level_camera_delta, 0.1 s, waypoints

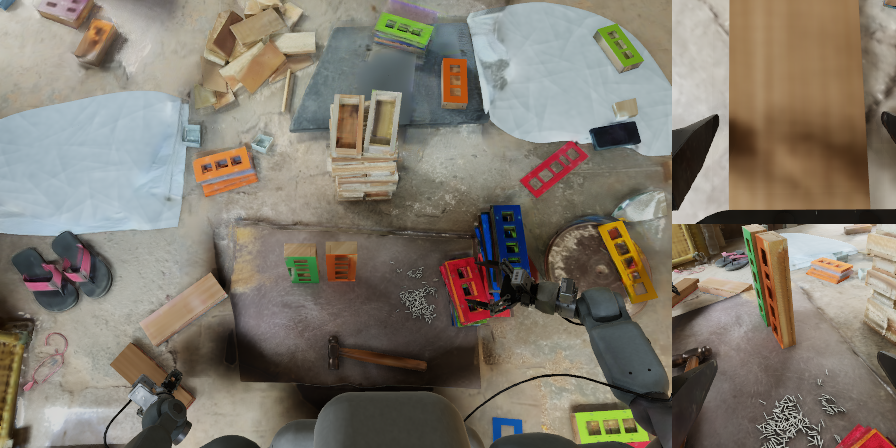R 321 1263 350, -89 34 31, 35 5 94, 100. L -511 1526 118, -37 87 31, 62 -2 78, 101. Camera 1513, -1 93 37, 100 1 0

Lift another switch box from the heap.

R501500501500500500501 L496508502500500500496
